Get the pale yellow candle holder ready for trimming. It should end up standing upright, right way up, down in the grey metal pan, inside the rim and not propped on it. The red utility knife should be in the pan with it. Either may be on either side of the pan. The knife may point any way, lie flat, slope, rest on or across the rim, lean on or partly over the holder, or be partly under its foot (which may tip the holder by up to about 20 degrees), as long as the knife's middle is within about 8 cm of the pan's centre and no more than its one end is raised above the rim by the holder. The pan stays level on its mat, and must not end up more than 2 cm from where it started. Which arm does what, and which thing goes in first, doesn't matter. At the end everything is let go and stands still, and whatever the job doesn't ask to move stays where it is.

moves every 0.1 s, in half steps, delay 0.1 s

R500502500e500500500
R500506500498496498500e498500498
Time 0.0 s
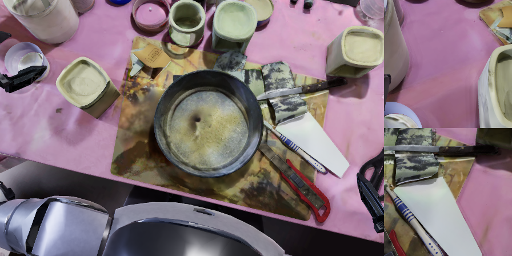C580 R571634258487560579599501516081e559632198 L431638308555562556574496432082e421627245

R500514502496492498500e498500496
R502522502494488496500e496498494
R502532504492486495500e495498492
R500540504492482493500e493500491
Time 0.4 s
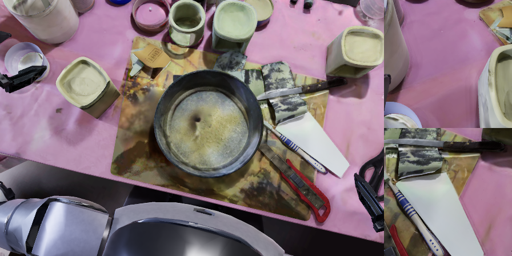C580 R571636259483562577598501521081e559632197 L431638308555562556574496432082e421627245

R496546504492480493500e491500489
R492552501492476493500e491500487
R490556501492474493500e491498487
R484560499494474496500e489498487
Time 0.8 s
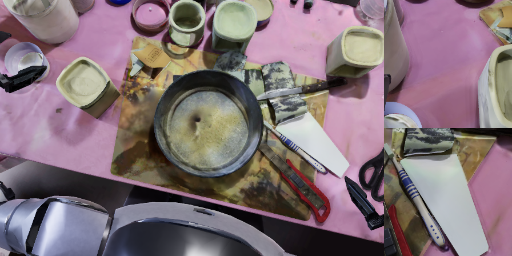C580 R570645259476566571595500533081e557632195 L431638308555562556574496432082e421627245

R480562496496474496500e487498485
R477562492498474496500e487498485
R473560490500474496500e487498485
R467558487502474498500e487498487
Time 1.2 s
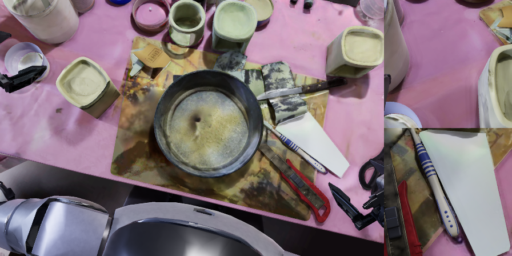C580 R566656258466568565589500546081e555631193 L431638308555562556574496432082e421627245

R463554485502476500500e489496487
R463550483504478502500e489496487
R463542483504480502500e489496489
R465536483506484502500e491498491
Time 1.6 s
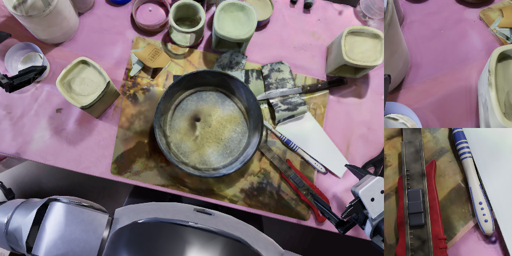C580 R560665255457567560582501557081e553631191 L431638308555562556574496432082e421627245

R469528484504486502500e491498491
R477520486504490502500e492498493
R485510493504494500500e496498496
R492504497e498498496
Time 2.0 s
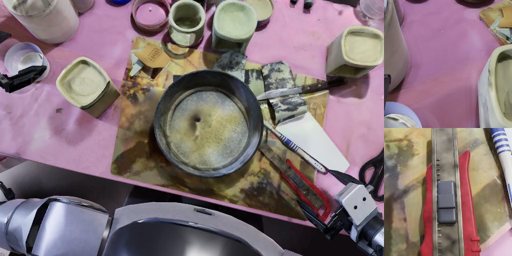C580 R555670252452566558577501563081e552631189 L431638308555562556574496432082e421627245

hold
hold
hold
hold
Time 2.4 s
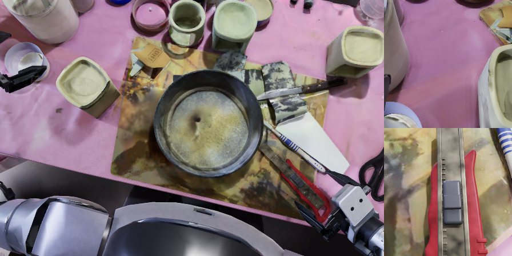C580 R555671252451565558577501564081e552630189 L431638308555562556574496432082e421627245

R494502506500498500474
R485508513500498500474
R481516517500498500485
R481522515
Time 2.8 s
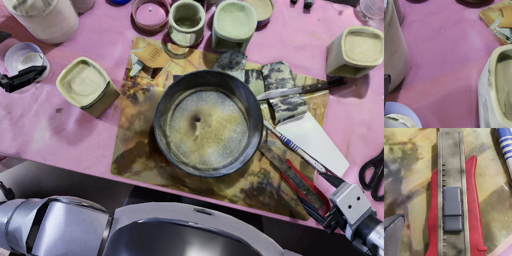C580 R553672253451565558577500564057e552631190 L431638308555562556574496432082e421627245

R485526513
R487530509500498500500
R489532507
R492532505
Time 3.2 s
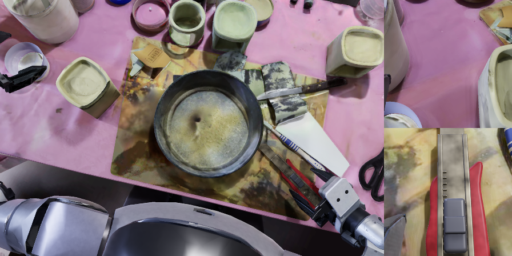C580 R551676255451565558576500565056e551633192 L431638308555562556574496432082e421627245

R496528502
R496522500
R498514500
R498506502
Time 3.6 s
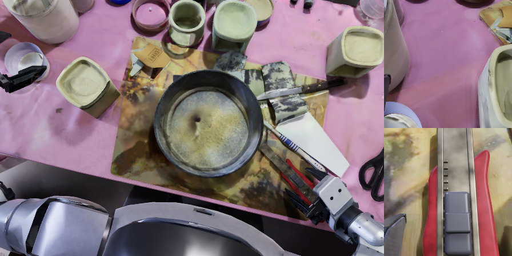C580 R550680256450565558576500565056e550635193 L431638308555562556574496432082e421627245

R498502502500498500460
R498502500500498500460
R498502500500500500472
R498500500500500500475
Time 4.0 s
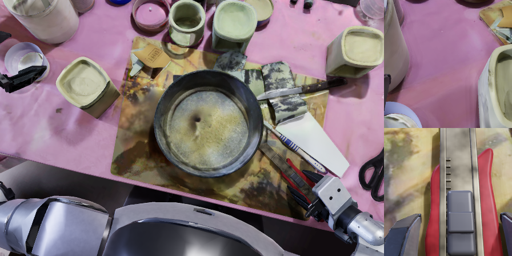C580 R550680256450565558576500565040e550635193 L431638308555562556574496432082e421627245

R498500500498500500475
R498500500498500500475
R500492500
R504482498
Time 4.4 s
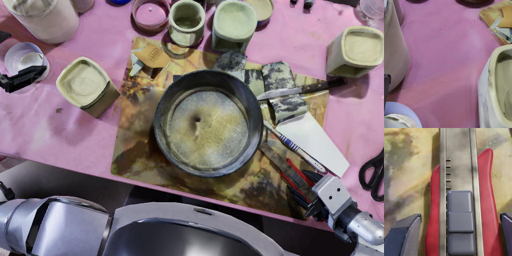C580 R550680256450565558576501565040e550635193 L431638308555562556574496432082e421627245

R508462497
R514444497
R510416501
R508398503
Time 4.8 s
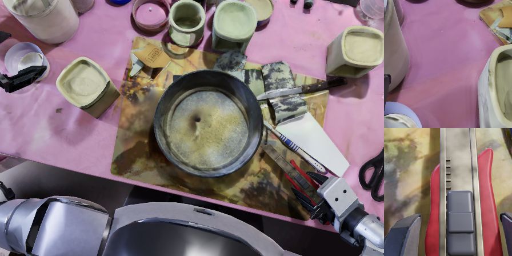C580 R551675255451566557576501565040e552633191 L431638308555562556574496432082e421627245

R488396521504492500490
R471406538504486500490
R448418554502480502490
R437424563500480502490
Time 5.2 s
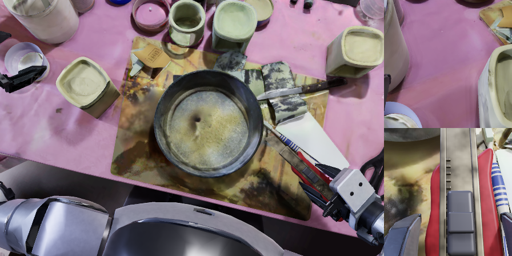C580 R549659259448566555572500569040e557628192 L431638308555562556574496432082e421627245

R435436561498480502490
R438448549496480504490
R462472525494488504490
R481492507494496504490
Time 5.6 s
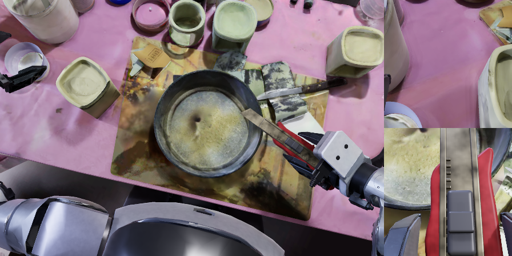C580 R539647270441565549563498578040e566628204 L431638308555562556574496432082e421627245

R496502498
hold
R502496502
R502496502
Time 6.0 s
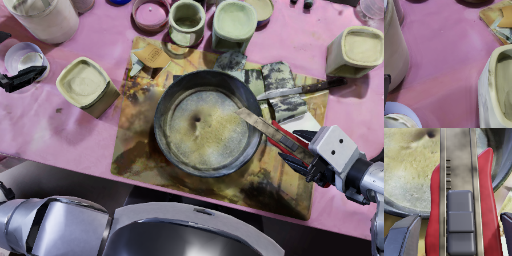C580 R537647270440565546562502578040e567628207 L431638308555562556574496432082e421627245

R502496502
R502496502
hold
hold
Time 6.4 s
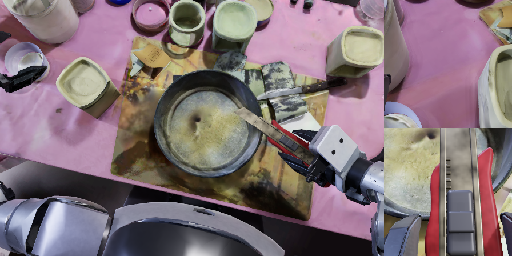C580 R537647270440565546562501578040e567628207 L431638308555562556574496432082e421627245

hold
hold
R493506508498500496490
R485512515496500494490
R483514513496498496490
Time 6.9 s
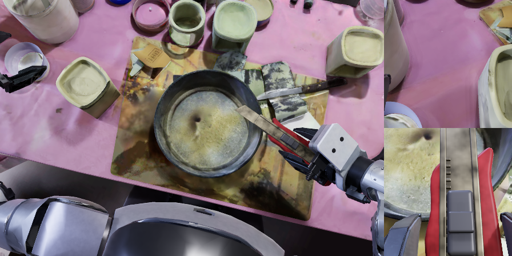C580 R537647271441566547562500578040e568628208 L431638308555562556574496432082e421627245

R481518511494500496490
R483520515492500493490
R483518513494500494490
R483520511492500495490
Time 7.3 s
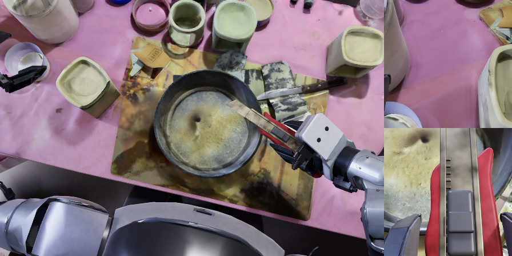C580 R534648274443568545562500579040e569629214 L431638308555562556574496432082e421627245

R483522513492500495490
R483518515494500496490
R483522515494502494490
R483522517494502494490
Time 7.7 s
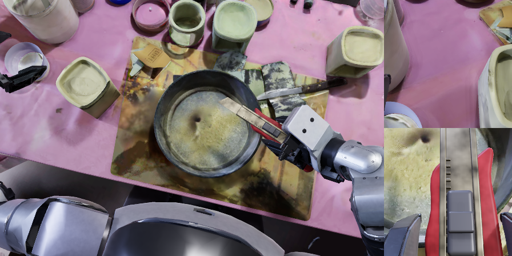C580 R531651277444571542561501579040e569629219 L431638308555562556574496432082e421627245

R485518515494500494490e502500528
R485520513494500494490e500498528
R483524513492500495490
R483520511494500498490
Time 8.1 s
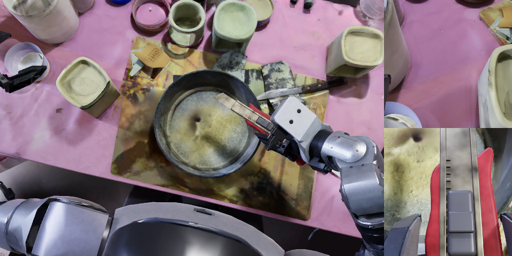C580 R528654280448575541561499579040e569630225 L431638308555562556574496432082e421627245

R483522513494500496490
R483522517494500494490
R483520515496500496490
R487522515496502494490
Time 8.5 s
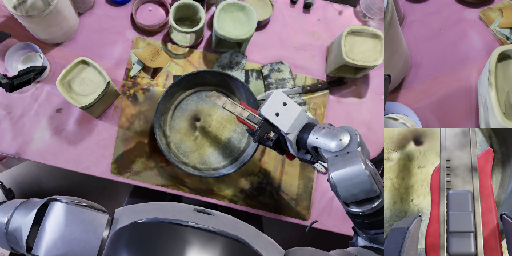C580 R525657282449577538561501579040e568631230 L431638308555562556574496432082e421627245

R487522517496502494490
R487518517496500494490
R489522515497500492490
R487524515497500492490
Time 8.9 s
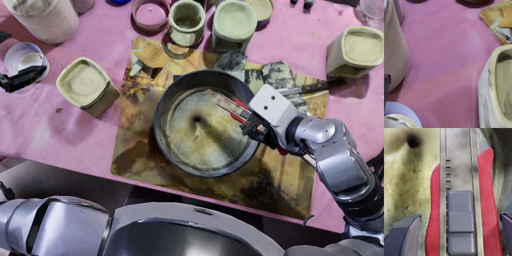C580 R523660284452580536561501579040e566632234 L431638308555562556574496432082e421627245

R487520515496500494490
R487522513496500494490e492498521
R487524515496500494490e492498523
R483522509
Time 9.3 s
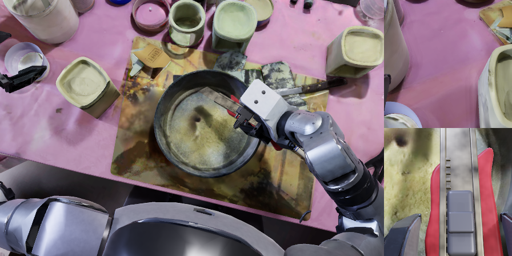C580 R522664286456583535562500579040e564633238 L431638308555562556574496432082e421627245

R485524511498498496490
R483524511498498494490
R485520513
R491522513500500494490
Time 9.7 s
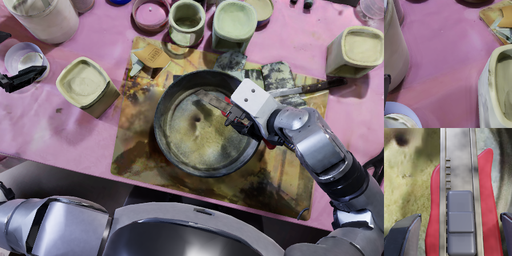C580 R519669287457585531561502579040e562633240 L431638308555562556574496432082e421627245

R493526511
R491520511
R493516509
R496518506
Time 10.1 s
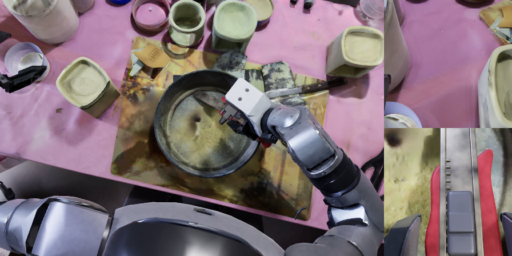C580 R518672288458585531561501579041e561634241 L431638308555562556574496432082e421627245

R498516504
R502514500e502496502
R504512498498502496516e504496502
R504510496496502496516
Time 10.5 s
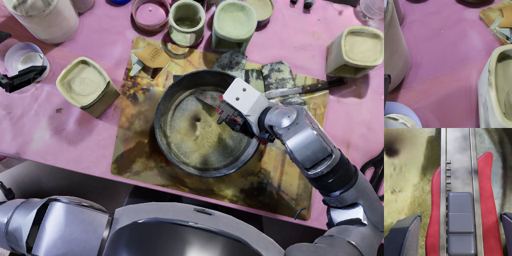C580 R517673289458584533560499580041e561634241 L431638308555562556574496432082e421627245

R504508496496500498513
R494498500
R496498502
hold
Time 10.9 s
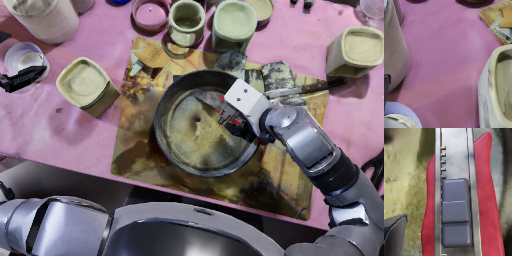C580 R518675289460586532562500579055e561634241 L431638308555562556574496432082e421627245

hold
R502480500504500502500
R504462496506502506500
R519436487513504517500
R532420478518506523500
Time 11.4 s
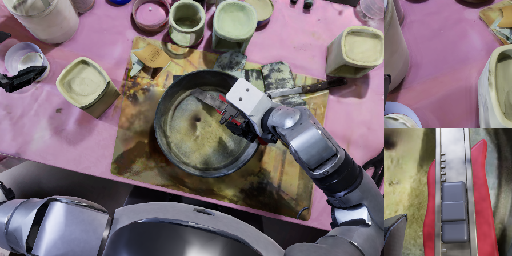C580 R519671289458584534562499579055e563633239 L431638308555562556574496432082e421627245

R553412464524506528500
R561408459530504532500
R572410455530502528500
R569406461532500527500
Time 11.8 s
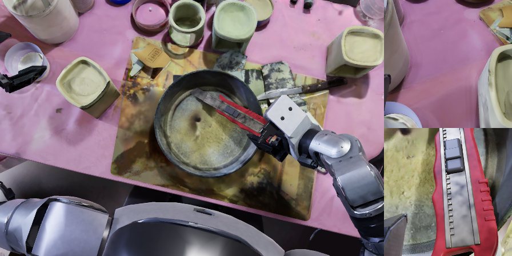C580 R530660280448573543566503575055e569628222 L431638308555562556574496432082e421627245

R544428481525498514500
R522456500518500505500
R506480506508500501500
R502496500
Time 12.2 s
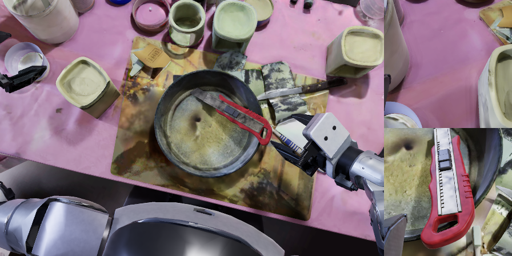C580 R537650277442563552566500575055e571623209 L431638308555562556574496432082e421627245

hold
hold
hold
L510510473
L518520447
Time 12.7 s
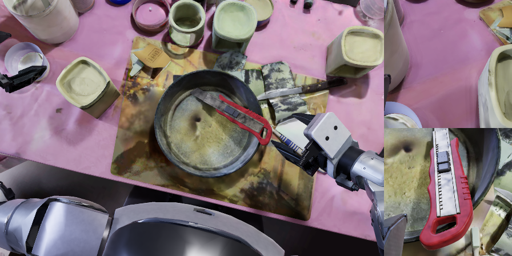C580 R537650277442562552567500575055e571623209 L431639307555562556574495433082e421627244

L518512455
L515514459506500504500e505508442
L516528451506500504500e509508431
L520534445
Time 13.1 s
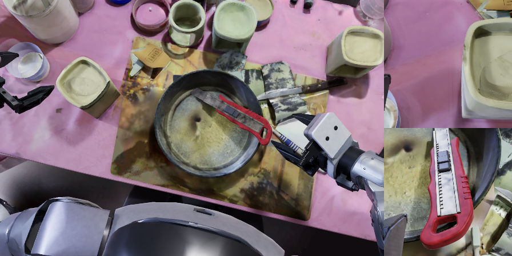C580 R537650277442562552567500575055e571623209 L433644298553564556575496434082e423631235

L519536459508502501500
L515546465508502503500
L510552469
L510550479e519506467
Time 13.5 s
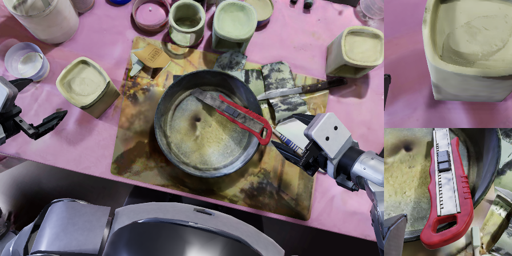C580 R537650277442562552567500575055e571623209 L436651291554561558574497433082e427634225

L507542489e510502479
L507540491
L507532492
L504526494
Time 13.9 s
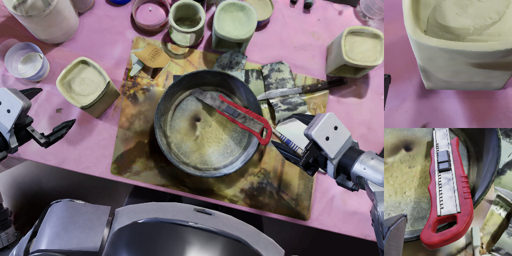C580 R537650277442562552567500575055e571623209 L438658289554561558574499433082e430636221

L502520496
L502520498
L504520498
L504522498
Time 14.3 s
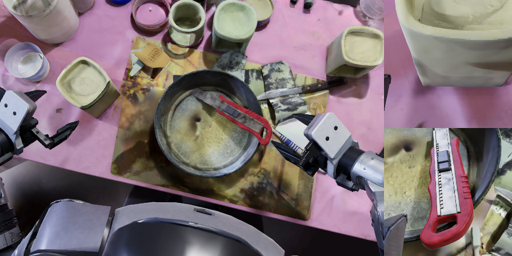C580 R537650277442562552567500575055e571623209 L438661289554561558574499432082e431637221

L504520496
L502516496
L502510496
L502506496
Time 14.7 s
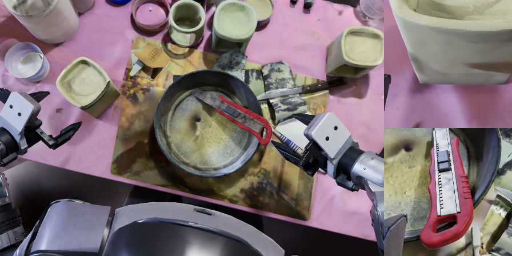C580 R537650277442562552567500575055e571623209 L439664289554561558574499432082e432637221

L502504496
L500504496
hold
hold
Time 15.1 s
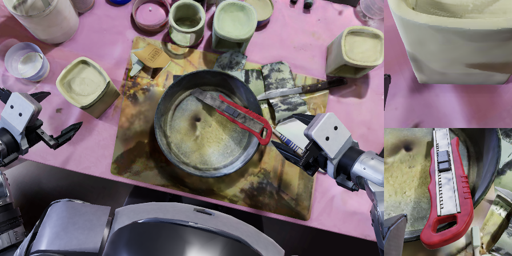C580 R537650277442562552567500575055e571623209 L439664289554561558574499432082e432638221

hold
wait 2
L508506507
L513512515
L518518522500502500500
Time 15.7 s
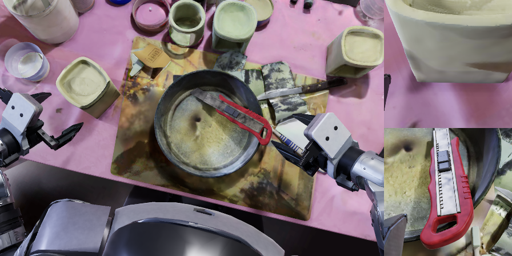C580 R537650277442562552567500575055e571623209 L439665289554561558574499432082e432638221

L520522524
L522526524
L524526524
L524526524
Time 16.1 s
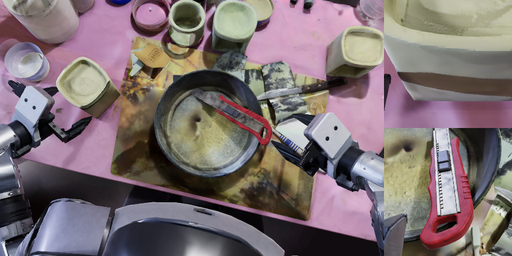C580 R537650277442562552567500575055e571623209 L443669293554561557573499432082e433640224

L524526524
L521522520
L517516515
L511508511
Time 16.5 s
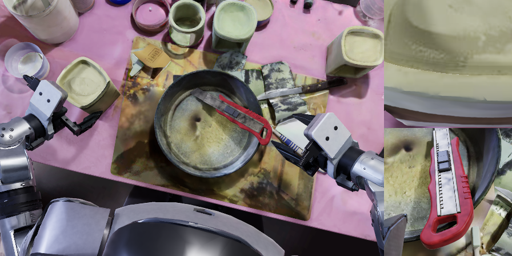C580 R537650277442562552567500575055e571623209 L446673297554562557573498432082e434642227

L508502507
L504500504502502500478
L502498504502502500478
L504498502500502500485
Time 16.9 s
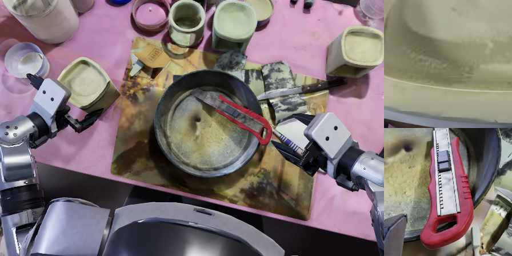C580 R537650277442562552567500575055e571623209 L447674297554562557574499432076e435643228

L504498502500502500485
L504498502500500500485
L502488502
L502476502
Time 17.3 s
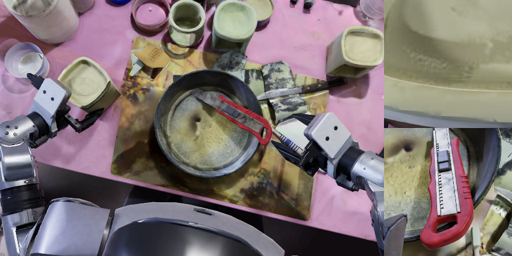C580 R537650277442562552567500575055e571623209 L447674298554562557574499432076e435643228

L502460502
L500446504
L499432508508502501490
L500430506508502499490
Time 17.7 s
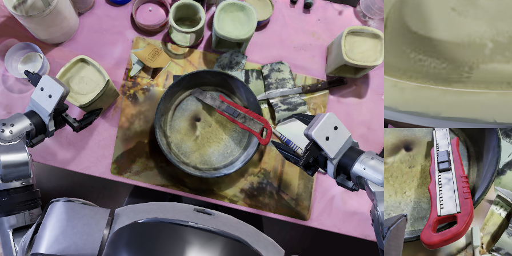C580 R537650277442562552567500575055e571623209 L447670297553564556574498432076e433642228

L500450506506502498490
L502470506
L500484506
L502484506506500500490
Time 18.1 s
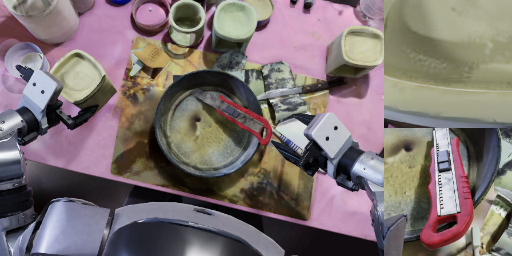C580 R537650277442562552567500575055e571623209 L447664297554564555574497432076e431640228

L499484508506500500490
L499486508508502501490
L500490506
L500494504
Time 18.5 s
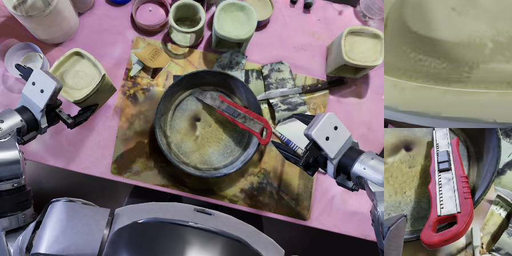C580 R537650277442562552567500575055e571623209 L447663297554563556573498432076e431640229

hold
hold
hold
hold
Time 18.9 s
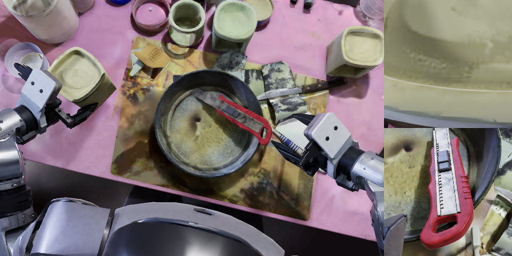C580 R537650277442562552567500575055e571623209 L447662298554562557573499432076e431640229

L525486494500506500490
L549472490500514500490
L574468482500522500490
L584476477498524500490
L576486476498522500490
